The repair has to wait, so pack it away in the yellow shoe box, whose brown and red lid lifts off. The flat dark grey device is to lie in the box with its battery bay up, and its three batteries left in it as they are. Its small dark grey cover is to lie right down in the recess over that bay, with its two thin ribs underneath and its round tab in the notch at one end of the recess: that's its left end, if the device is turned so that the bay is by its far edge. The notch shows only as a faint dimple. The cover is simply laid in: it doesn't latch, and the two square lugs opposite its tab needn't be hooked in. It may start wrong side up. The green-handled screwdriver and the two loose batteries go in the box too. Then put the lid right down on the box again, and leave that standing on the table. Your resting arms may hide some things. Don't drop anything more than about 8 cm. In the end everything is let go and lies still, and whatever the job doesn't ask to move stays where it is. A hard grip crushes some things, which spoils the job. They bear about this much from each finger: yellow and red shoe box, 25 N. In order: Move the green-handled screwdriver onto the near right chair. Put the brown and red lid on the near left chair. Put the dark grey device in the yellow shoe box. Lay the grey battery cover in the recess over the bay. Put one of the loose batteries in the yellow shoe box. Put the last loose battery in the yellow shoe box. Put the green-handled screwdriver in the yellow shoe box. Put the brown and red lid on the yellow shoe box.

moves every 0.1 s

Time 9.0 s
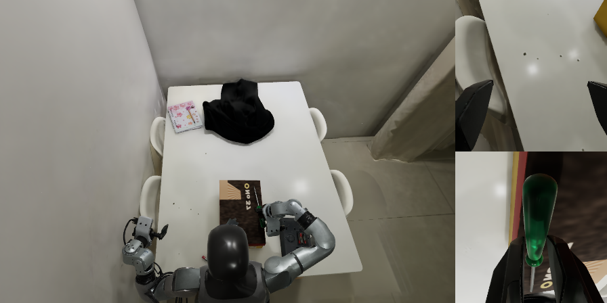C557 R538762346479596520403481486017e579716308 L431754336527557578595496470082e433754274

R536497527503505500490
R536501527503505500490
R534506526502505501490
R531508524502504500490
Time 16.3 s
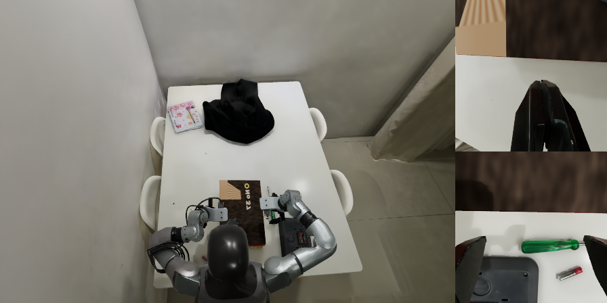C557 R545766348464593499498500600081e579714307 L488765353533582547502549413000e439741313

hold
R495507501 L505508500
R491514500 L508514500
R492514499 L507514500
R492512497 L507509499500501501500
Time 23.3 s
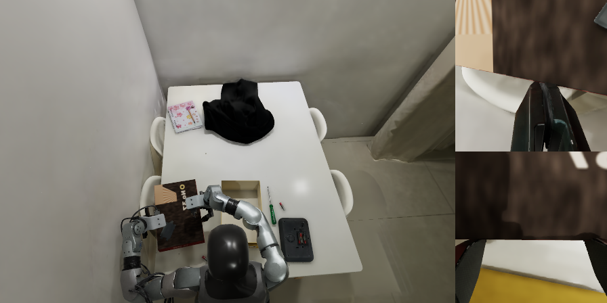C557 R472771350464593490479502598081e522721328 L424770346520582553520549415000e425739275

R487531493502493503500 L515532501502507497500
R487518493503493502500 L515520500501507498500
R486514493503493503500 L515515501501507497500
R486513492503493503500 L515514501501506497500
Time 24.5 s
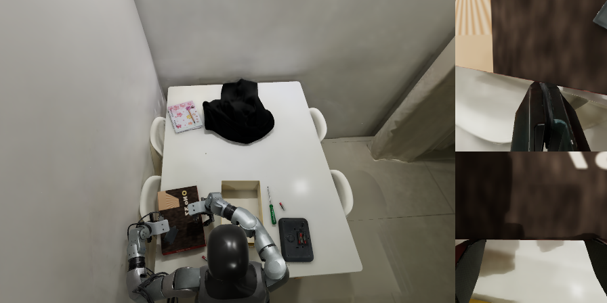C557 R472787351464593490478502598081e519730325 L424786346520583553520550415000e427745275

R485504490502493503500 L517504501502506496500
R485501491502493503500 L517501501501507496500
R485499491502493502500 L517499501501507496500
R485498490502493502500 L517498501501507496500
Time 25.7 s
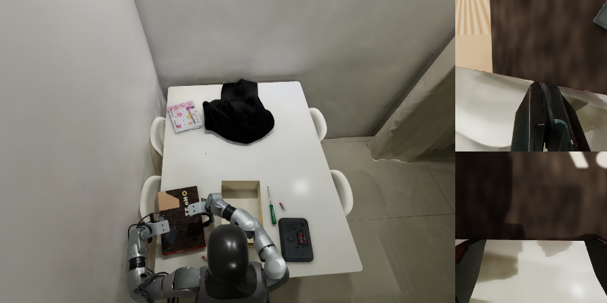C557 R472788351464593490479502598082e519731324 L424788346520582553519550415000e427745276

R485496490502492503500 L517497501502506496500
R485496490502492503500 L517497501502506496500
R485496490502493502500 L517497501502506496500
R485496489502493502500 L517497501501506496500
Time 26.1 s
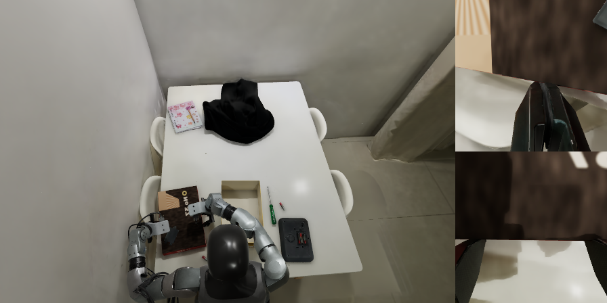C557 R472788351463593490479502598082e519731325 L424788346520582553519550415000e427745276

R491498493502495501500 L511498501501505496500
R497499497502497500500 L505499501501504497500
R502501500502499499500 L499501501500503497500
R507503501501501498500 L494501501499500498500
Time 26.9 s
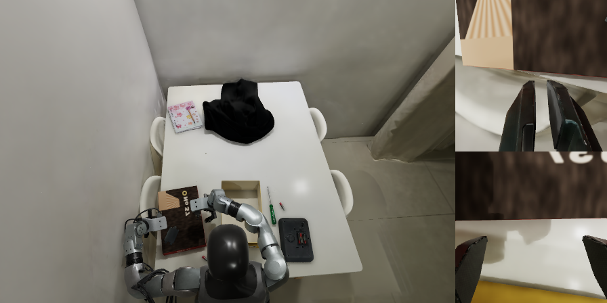C557 R475779353463593494482499598078e525726328 L424780350523583550514548414020e426742280

R510464491499498501495 L511491523491511502540
R513467490499498502500 L512501513488511503540
R519469490499499502500 L512504508487511504531
R523470490499500503500 L515504507487511504516
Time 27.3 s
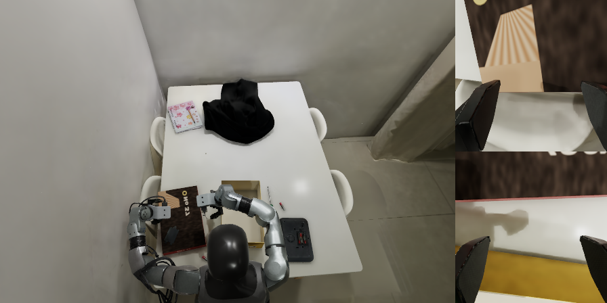C557 R483767353460592494485499599075e536721331 L429778357527589538500539408071e427741293

R527479489499499503500 L515502495488511504500
R532487490499499503500 L513502482489511504500
R535493489499499503500 L514499476490512504500
R520495490500498502500e523506495 L512495486495508501500e493486495
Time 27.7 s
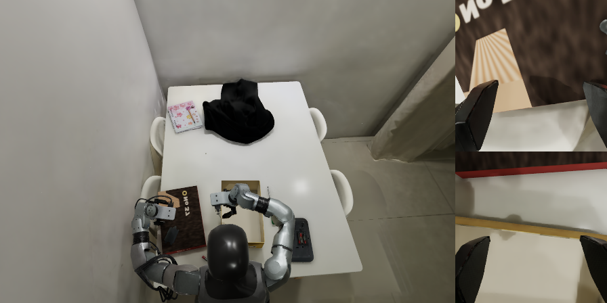C557 R496763351457590494488501599075e550719330 L433779353526594522486526405073e428739295

R519497491500497502500e523507493 L510495484495508501500e492482493
R526498495501499502500 L510497478493509501500
R537497497 L515498474491512501500
R521497495502498502500 L510498482494508500500
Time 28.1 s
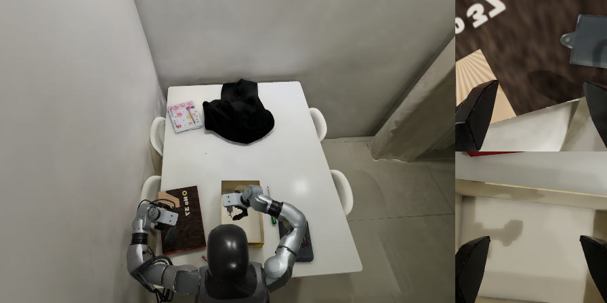C557 R507763350455589494489501599075e561721326 L436778345524596512475518405073e425735292

R520497494501497502500 L509497482494508500500e495484494
R527498494500498502500 L508497477493509501500e495480493
R537499494500500502500 L510497472491511502500
R520498494500498502500 L511499481494508499500
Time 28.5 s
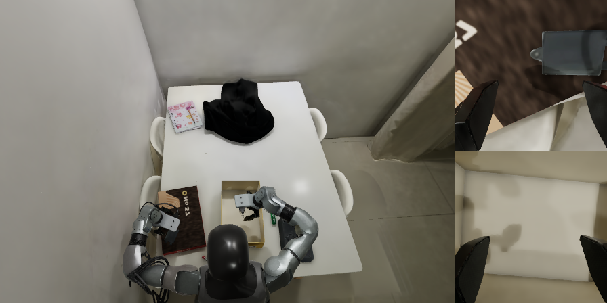C557 R518762349454588495491501600075e570720319 L438778338522598501464509407073e424730290

R520498494 L509498480494508500500
R526498494499498501500 L508497477493509501500
R537499494498500500500 L509497471491511502500e498480494
R522498496 L508497481493508501500e499483497
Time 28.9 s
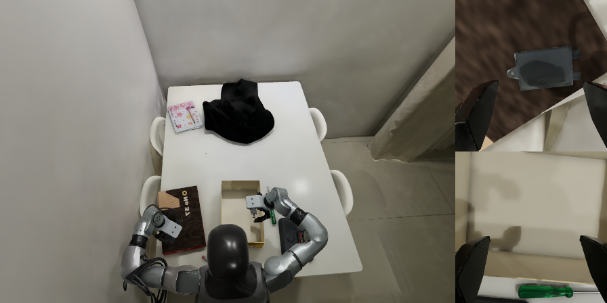C557 R529762348453588494491502600075e575718313 L440777331518598491454501411073e423726289

R523499497499499498500 L506499489496503499500
R529500496498499497500 L504501494498500498500
R540502496497501495500 L501500496
R527502497498500496500 L501499498
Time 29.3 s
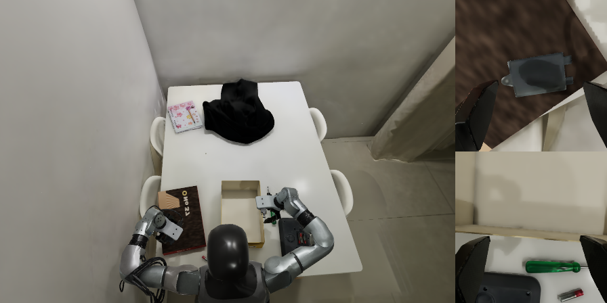C557 R539762346456589492492505600075e579716309 L441777329518598489452499412073e423724288

R527504497498499495500 L502499498
R532508496498500494500
R542511496497501492500
R528508496497500495500
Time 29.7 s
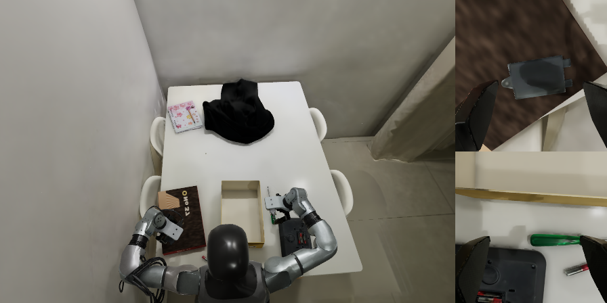C557 R550763346461592491493507600075e580716306 L442777329519597489452499412073e423723288

R527512497497500495500
R531518495497501494500 Le501494502
R539523495496501492500 Le501493502
R527516496497500494500
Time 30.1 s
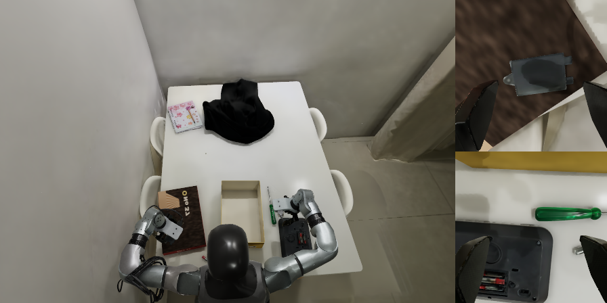C557 R560769345466593489495510599075e581717305 L442776329519598489453499412073e424722289

R527517496497500494500 L500502498
R529521494496501494500e499503503
R533525494496501493500e498505504 L500499502
R525519495497501494500 L500499502
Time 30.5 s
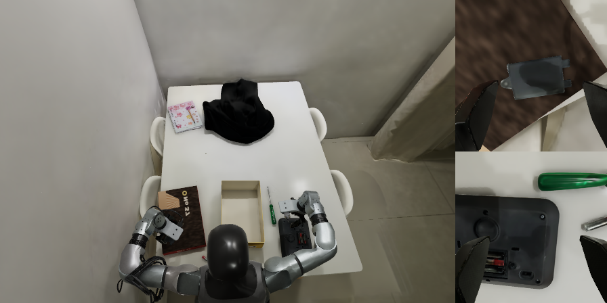C557 R570775345472595487497513599075e580718306 L442777329519597488452499412073e424722289

R521518494496500495500
R519517495497500495500
R518517495497501496500
R516514495497501496500
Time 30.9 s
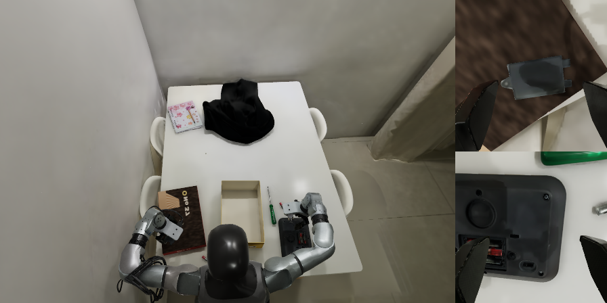C557 R574779344475596486498514599075e580720307 L442777329519597488452499412073e424722289

R513511496497500496500
R512510495497500496500
R510509495497500497500
R509508495497500497500
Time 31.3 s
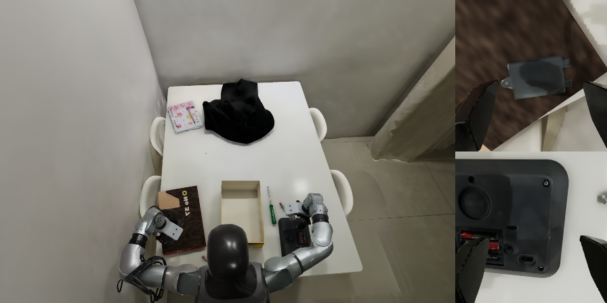C557 R577781345477596485499515599075e579722308 L442777329519597489452499412073e424722289

R509508495497500497500e498499504
R509508494497500497500e498498504 Le501495502
R507508494 Le501494502
R505507493 L500502498
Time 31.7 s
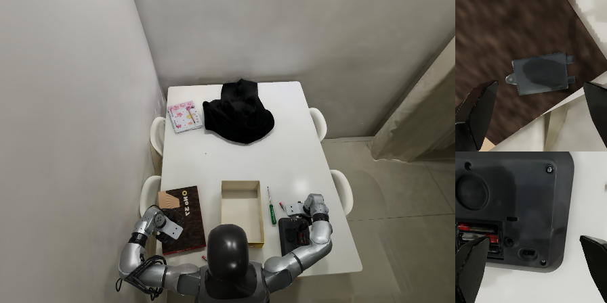C557 R579783344480597484499516599075e578722309 L442776329519598490452500412073e424720289

R502504496 L500504496
R501504496
R501504496 L501499502
R501503496 L501499501
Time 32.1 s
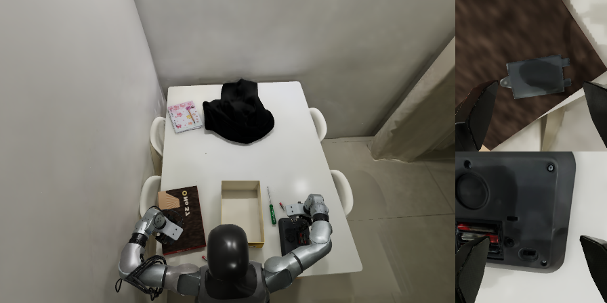C557 R580783344480597483499517599075e578722309 L442777329519597488452499412073e424720289

R501502497
R501502498
hold
hold
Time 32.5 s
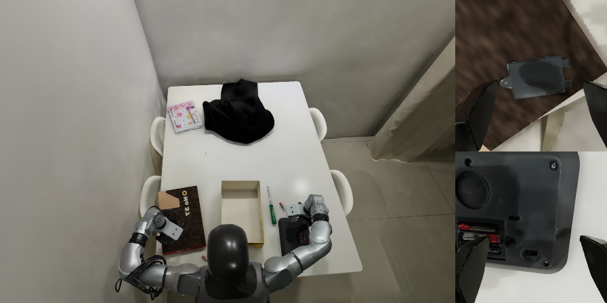C557 R580784343480597483499518598075e578722309 L442777329519597489452499412073e424720289

hold
hold
R499505501
R498508502
R499509502
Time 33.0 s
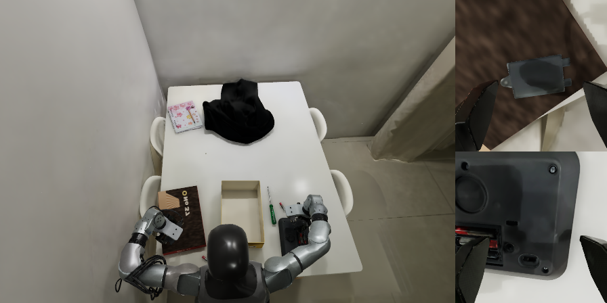C557 R579786344480596482499518598075e578723310 L442777329519598489452499412073e424720289

R501508502
R502506502
R503506501
R503506500
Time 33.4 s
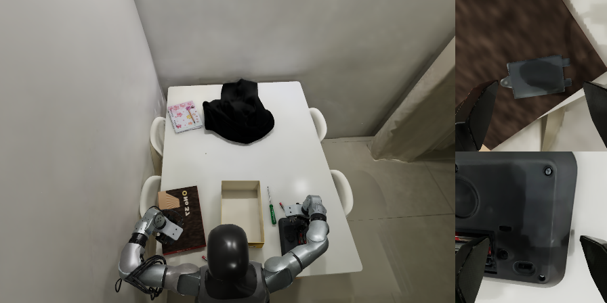C557 R579788344479596483499518598075e577725311 L442777329519598489452499412073e424720289

R502508500
R503506500
R503503500
R503501499
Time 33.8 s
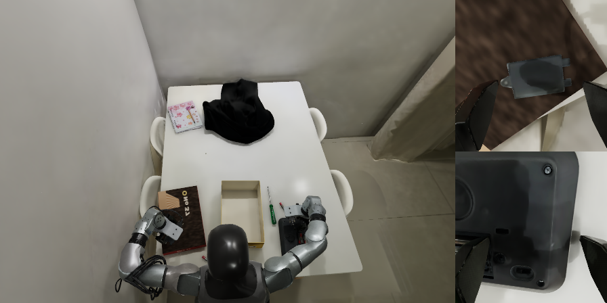C557 R579790344479596483499518598075e576726311 L442777329519598489452499412073e424720289

R502501499
R502501499
R502501499
R502501499
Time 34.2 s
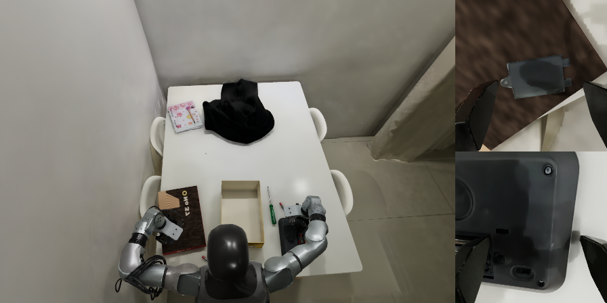C557 R579790344479596483499518598075e576726311 L442777329519598489452499412073e424720289

R502501499
R502501499
R502501499
R502501500
R502501499
R503501499
R502501500
R502501500500501499465
R502501499500501499465
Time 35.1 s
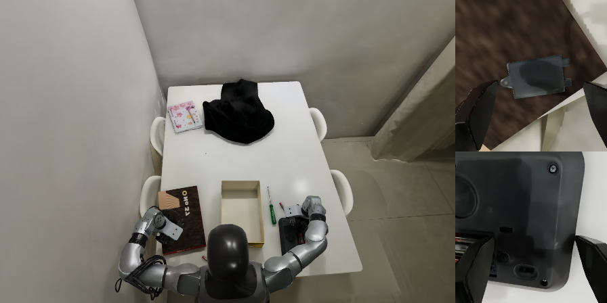C557 R579789344480596481499519598067e576726311 L442777329519598489452499412073e424720289

R500502501501501500474
R499501502501500500474
R500501502501500500474
R500501502
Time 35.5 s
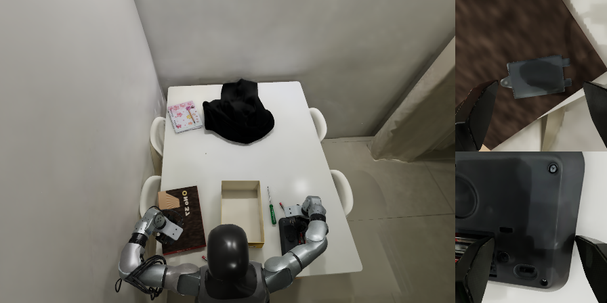C557 R579789344480596481499519598067e576726311 L442777329519598489452499412073e424720289

R500501502
R499500502
hold
R500500500
hold
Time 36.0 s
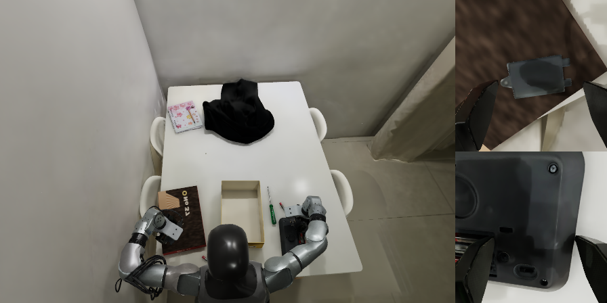C557 R579789344480596482500519598067e576726311 L442777329519598489452499412073e424720289

hold
hold
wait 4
R499490501
R498479501
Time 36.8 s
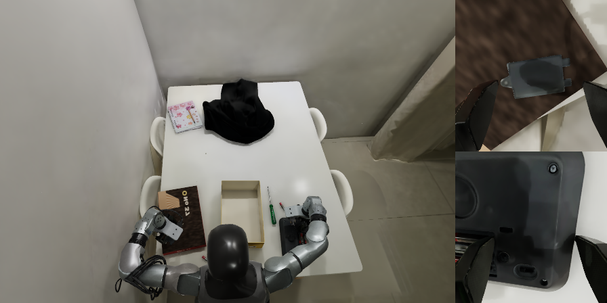C557 R580788344481597483500518598067e577724310 L442777329519598489452499412073e424720289

R489466500501501500490
R481457500501502500490
R473453499502505502490
R470452498503506504490
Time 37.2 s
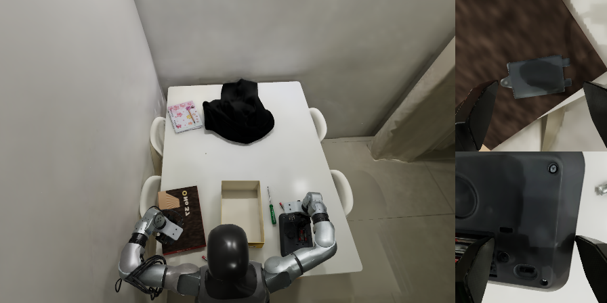C557 R576774344483598487505514599067e580715305 L442777329519598489452499412073e424720289

R472452494503511507490
R473452491503514510490
R466462497502511510490
R458472504501506508490
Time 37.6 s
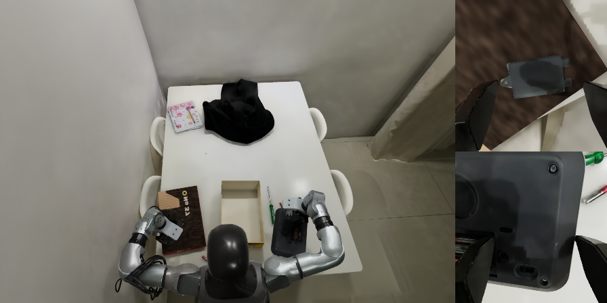C557 R566760343474596494519511597067e581708300 L442777329519598489452499412073e424720289

R465482506500502505490
R467488508499499503490
R464492512499497502490
R466493513500496501490
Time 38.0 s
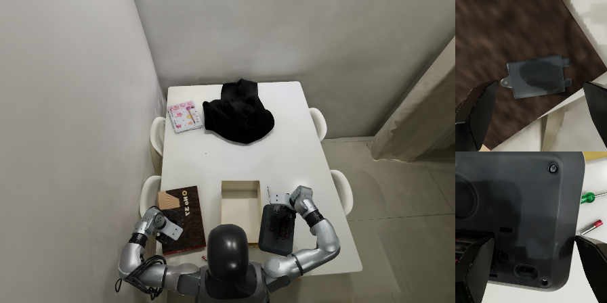C557 R556758345472596492518513598067e579709305 L442777329519598489452499412073e424720289

R468494514500496499490
R466494515500495499490
R469494514500495499490
R471495514500497499490e481494522
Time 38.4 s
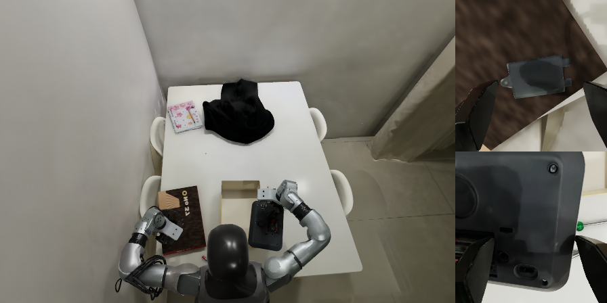C557 R545758350475596490512513598067e574710314 L442777329519598489452499412073e424720289

R467496515500496499490e477493524
R469496513499496500490
R469498511498496500490
R469495513499496500490
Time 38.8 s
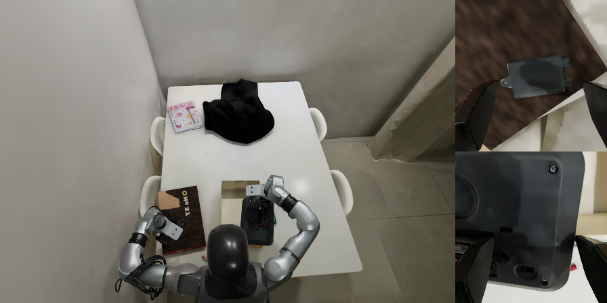C557 R534759355478597488507514599067e566710322 L442777329519598489452499412073e424720289

R468494513500495500490
R482493510
R485493508e484490506
R484492507500498501490e484489506
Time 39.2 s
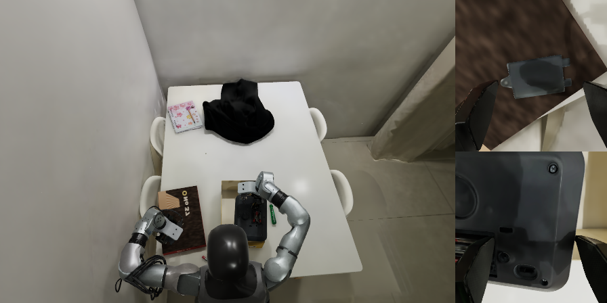C557 R527759359480597489505513599067e558709326 L442777329519598489452499412073e424720289

R480493505499497502490
R484496503498497501490
R486493503
R487492503500497502490
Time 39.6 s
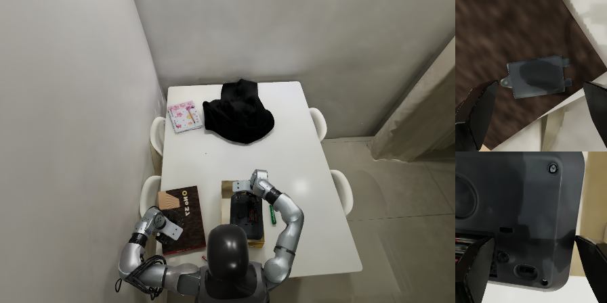C557 R523760360481597486503514599067e553708328 L442777329519598489452499412073e424720289

R488492503500498502490
R488492503500497501490e488491502
R488492503e487490501
R489492502
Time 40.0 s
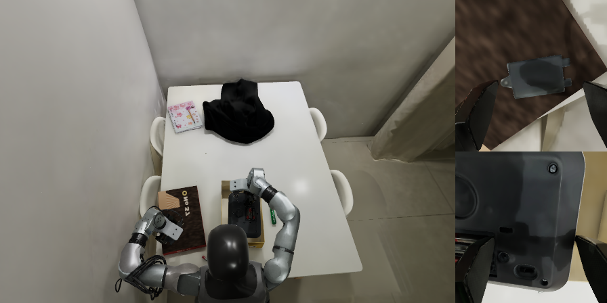C557 R521759361482597487502514599067e550707329 L442777329519598489452499412073e424720289

R492494500
R494493500
R494492499500498502490
R493492499500498503490
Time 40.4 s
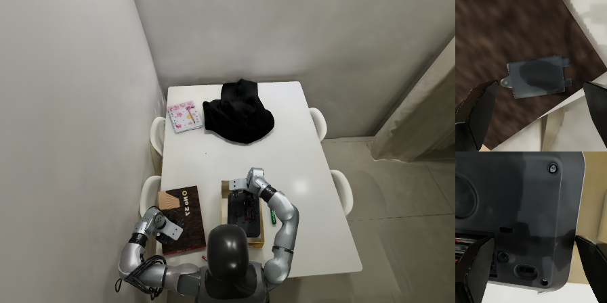C557 R520759361482597487501514599067e549707329 L442777329519598489452499412073e424720289

R495494499
R496496499
R498497500
R499498500
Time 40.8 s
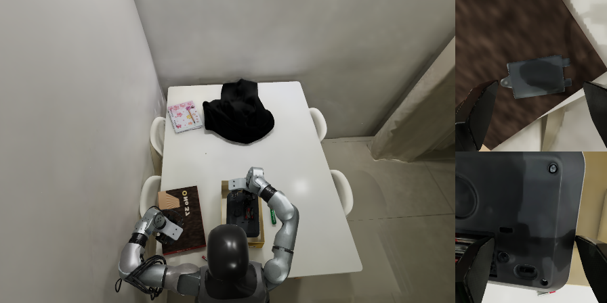C557 R519758361480597486500514599067e549707329 L442777329519598489452499412073e424720289

hold
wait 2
R500510500498500499490
R501520500496501499490
R502532500496501499490
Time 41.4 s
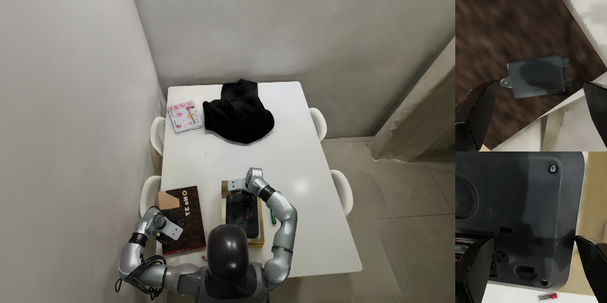C557 R518762361480596483500517598067e548709329 L442777329519598489452499412073e424720289

R503538501
R502541501
R502539502
R502527502
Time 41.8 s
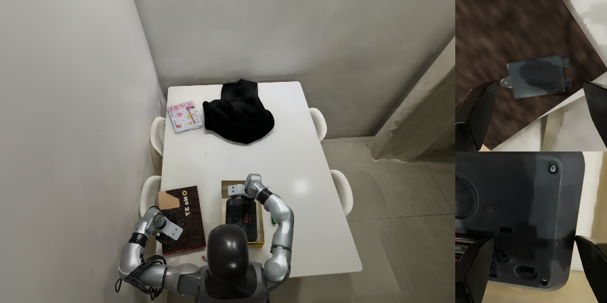C557 R518775361479596481501520598067e547717330 L442777329519598489452499412073e424720289

R503523502
R503522501
R503523500
R503518501
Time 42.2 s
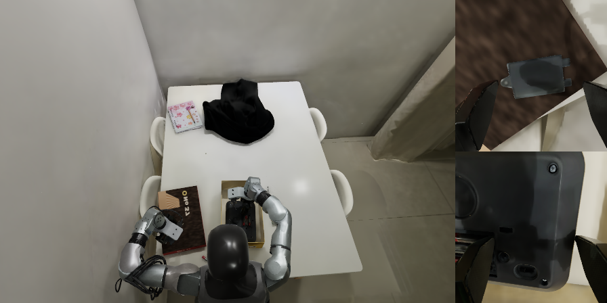C557 R518782361479596481501519598067e546721331 L442777329519598489452499412073e424720289

R504516501
R503514501
R503512500
R503509500
